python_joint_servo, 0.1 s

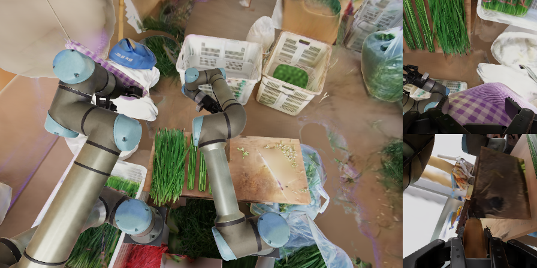R joints 108 -17 30 -16 -125 72, 552 -95 102, -61 -79 -4, -21 21 -96, 33. L joints 73 -127 112 -104 -82 -15, 375 313 438, 51 0 -86, -1 100 0, 88. Camera -127 2 1028, 52 3 -85, 8 -100 1
right.servo_j([1.884, -0.299, 0.520, -0.271, -2.183, 1.262])
right.gripper.move(0.033)
left.servo_j([1.269, -2.217, 1.946, -1.820, -1.429, -0.259])
left.gripper.move(0.088)

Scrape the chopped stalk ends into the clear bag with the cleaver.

right.servo_j([1.885, -0.293, 0.520, -0.278, -2.182, 1.262])
right.gripper.move(0.000)
